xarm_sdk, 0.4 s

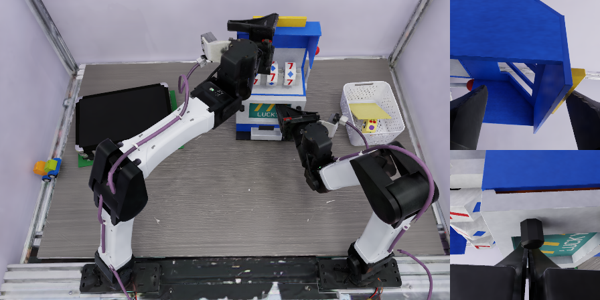R 423 -129 165, 99 13 -9, -9 -1 -100, 0. L 474 -83 381, 97 -23 -8, 9 2 100, 86. Camera -168 15 970, 49 1 -87, -1 -100 -2
right.set_servo_cartesian([423.2, -129.2, 165.1, -95.3, 0.3, -82.3])
right.set_gripper_position(0)
left.set_servo_cartesian([474.3, -82.6, 381.0, 94.8, 2.3, 76.8])
left.set_gripper_position(825)

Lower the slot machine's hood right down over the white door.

right.set_servo_cartesian([423.2, -129.2, 165.1, -95.3, 0.3, -82.4])
left.set_servo_cartesian([442.2, -76.3, 357.3, 101.4, -0.1, 77.4])
left.set_gripper_position(824)
